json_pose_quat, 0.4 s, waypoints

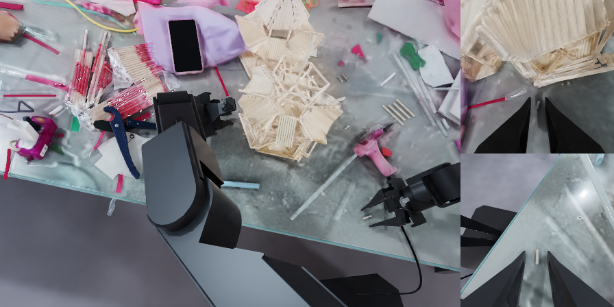R 294 0 14, -12 61 -78, 97 23 2, 35. L 568 296 16, 25 -75 -61, -95 -8 -30, 23. Camera 152 368 699, 42 -9 -90, -10 -99 5
{"right": {"position": [0.294, 0.000, 0.014], "rotation": [0.251, -0.584, -0.742, -0.213], "gripper": 0.035}, "left": {"position": [0.568, 0.296, 0.016], "rotation": [0.182, 0.613, -0.655, 0.403], "gripper": 0.023}}

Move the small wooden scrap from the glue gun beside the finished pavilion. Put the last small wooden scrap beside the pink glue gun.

{"right": {"position": [0.294, 0.001, 0.009], "rotation": [0.254, -0.589, -0.738, -0.210], "gripper": 0.000}, "left": {"position": [0.565, 0.296, 0.009], "rotation": [0.181, 0.618, -0.653, 0.398], "gripper": 0.000}}
